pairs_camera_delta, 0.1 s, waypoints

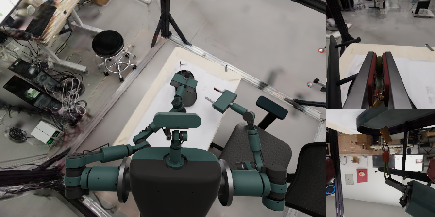R 327 -101 1152, -70 -52 49, -68 69 -24, 85. L 165 -234 1114, 33 -72 61, 93 36 -9, 4. Camera 1185, -1 -33 -95

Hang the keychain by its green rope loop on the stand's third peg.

R: position x=+0 y=-3 z=-3 rotation rx=+0.6 ry=+0.0 rz=+0.2 grip=+1 | L: position x=-12 y=-7 z=-4 rotation rx=-0.4 ry=-0.1 rz=+0.3 grip=-4
